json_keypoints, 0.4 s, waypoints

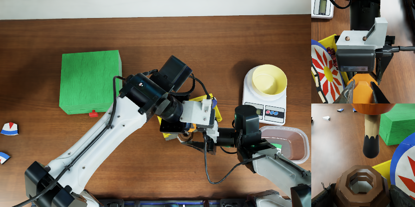R 220 -47 117, 16 94 -31, 99 -17 -1, 47. L 224 -46 234, -9 -55 -83, -98 17 -1, 18. Camera 28 40 906, 35 1 -94, -1 -100 -1
{"right": {"points": [201.1, -160.1, 153.7, 187.1, -41.7, 117.4, 253.2, -53.1, 116.7]}, "left": {"points": [234.6, 19.8, 333.5, 205.8, -42.7, 233.5, 242.8, -49.2, 233.9]}}

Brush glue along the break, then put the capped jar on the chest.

{"right": {"points": [201.2, -160.0, 153.7, 192.5, -42.6, 117.3, 248.2, -52.3, 116.6]}, "left": {"points": [233.4, 21.5, 324.5, 209.4, -41.5, 224.5, 233.5, -45.6, 224.3]}}
